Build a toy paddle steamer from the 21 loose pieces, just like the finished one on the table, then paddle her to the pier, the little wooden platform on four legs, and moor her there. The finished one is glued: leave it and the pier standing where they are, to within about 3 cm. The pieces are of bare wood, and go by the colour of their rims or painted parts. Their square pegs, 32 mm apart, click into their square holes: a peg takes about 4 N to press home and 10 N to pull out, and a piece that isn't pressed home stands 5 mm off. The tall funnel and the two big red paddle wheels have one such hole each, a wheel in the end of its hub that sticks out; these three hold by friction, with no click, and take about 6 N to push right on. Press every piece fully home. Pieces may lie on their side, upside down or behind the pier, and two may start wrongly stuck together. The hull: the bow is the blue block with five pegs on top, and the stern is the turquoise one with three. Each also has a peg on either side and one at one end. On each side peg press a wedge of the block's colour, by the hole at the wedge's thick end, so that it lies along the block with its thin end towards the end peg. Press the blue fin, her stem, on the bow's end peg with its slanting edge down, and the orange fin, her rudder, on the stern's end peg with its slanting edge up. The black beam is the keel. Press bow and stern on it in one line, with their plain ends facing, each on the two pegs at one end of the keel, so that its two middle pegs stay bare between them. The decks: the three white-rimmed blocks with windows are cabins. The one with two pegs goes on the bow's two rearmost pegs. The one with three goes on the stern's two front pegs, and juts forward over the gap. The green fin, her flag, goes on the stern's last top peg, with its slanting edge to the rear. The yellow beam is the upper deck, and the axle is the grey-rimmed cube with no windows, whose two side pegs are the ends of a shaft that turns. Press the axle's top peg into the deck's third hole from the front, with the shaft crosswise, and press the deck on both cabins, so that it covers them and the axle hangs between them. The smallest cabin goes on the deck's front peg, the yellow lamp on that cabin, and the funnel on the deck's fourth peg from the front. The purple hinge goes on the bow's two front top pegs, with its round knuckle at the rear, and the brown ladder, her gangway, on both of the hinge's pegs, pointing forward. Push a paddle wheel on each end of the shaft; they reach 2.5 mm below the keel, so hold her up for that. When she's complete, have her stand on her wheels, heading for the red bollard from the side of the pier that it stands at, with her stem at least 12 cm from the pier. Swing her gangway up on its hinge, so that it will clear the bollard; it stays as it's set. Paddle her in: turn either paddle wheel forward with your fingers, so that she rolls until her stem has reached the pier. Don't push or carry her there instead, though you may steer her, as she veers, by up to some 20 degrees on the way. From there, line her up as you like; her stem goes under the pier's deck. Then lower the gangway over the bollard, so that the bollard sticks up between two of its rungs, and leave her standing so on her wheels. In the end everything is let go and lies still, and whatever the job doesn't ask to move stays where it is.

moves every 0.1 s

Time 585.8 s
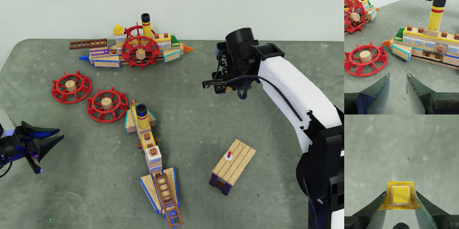C553 R542650380489588546598501521031 L437642337571540558563499423019

R473494480
R474493479500499498490
R474493479
R475492478
R476492478500500499490
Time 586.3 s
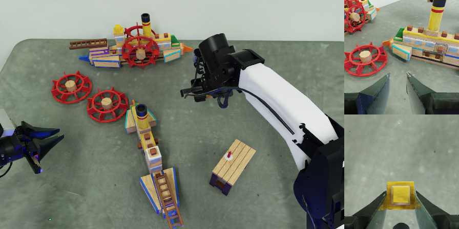C553 R527646370488588546597501524031 L437642337571540558563499423019

R477492477500500499490
R477492476501500498490
R477492475501499498490
R478491475
R480491475501500499490
